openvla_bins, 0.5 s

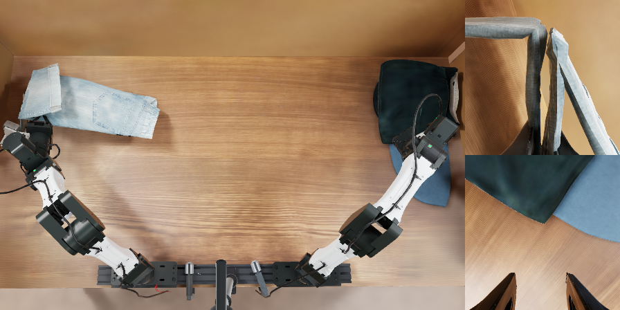R 513 -32 1246, 15 -14 98, 57 82 3, 35. L -579 -117 1280, -16 -79 60, 29 -62 -73, 11. Camera 1388, 1 -27 -96

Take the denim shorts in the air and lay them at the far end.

157 161 146 111 124 175 95 108 146 179 129 145 113 0
